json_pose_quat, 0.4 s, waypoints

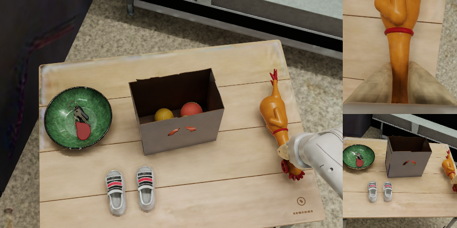R 519 -355 49, 30 6 -95, 5 -100 -5, 32. Camera 199 44 1253, 38 -7 -92, -18 -98 0
{"arm": {"position": [0.519, -0.355, 0.049], "rotation": [0.029, -0.987, -0.019, -0.154], "gripper": 0.032}}

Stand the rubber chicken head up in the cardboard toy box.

{"arm": {"position": [0.573, -0.300, 0.134], "rotation": [0.117, -0.972, 0.159, -0.126], "gripper": 0.000}}
